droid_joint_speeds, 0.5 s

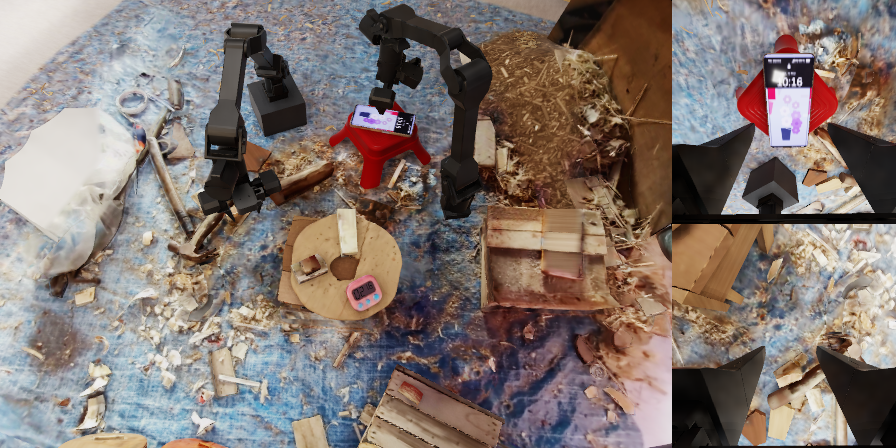R joints -29 126 103 -56 -4 -30, 380 -46 158, 12 17 -98, 90 -42 4, 57. L joints -66 103 83 -70 0 136, -99 8 209, 0 0 -100, 90 44 0, 85. Camera 706 525 1141, -39 -33 -86, -65 76 0

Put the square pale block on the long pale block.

[-0.61, -0.04, -0.50, 0.30, -0.31, -0.94, 0.33, 0.00, 0.00, 0.00, 0.00, 0.00, 0.00, 0.00]
